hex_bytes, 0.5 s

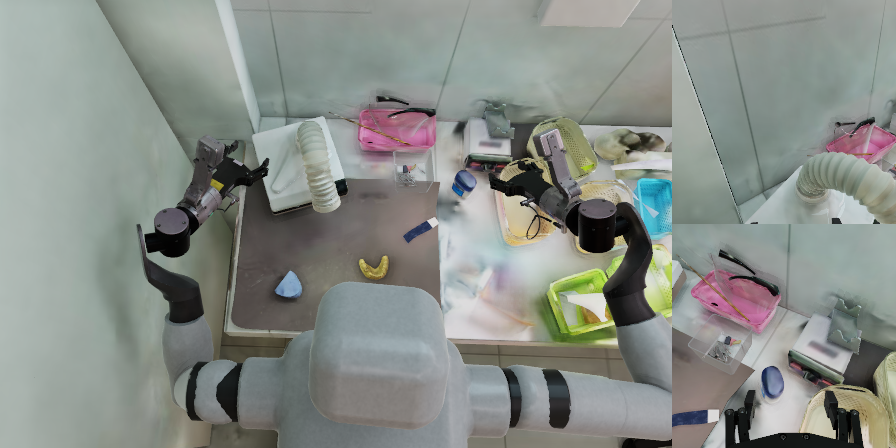R 364 1004 493, -34 61 72, 91 1 42, 67. L -192 967 516, 44 37 82, 86 7 -50, 71. Camera 1202, -1 94 35, 100 1 0

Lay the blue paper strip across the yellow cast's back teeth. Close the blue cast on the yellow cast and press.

6EE5D4A54B5D6753EF364A26C11A833ED4ADB7F000
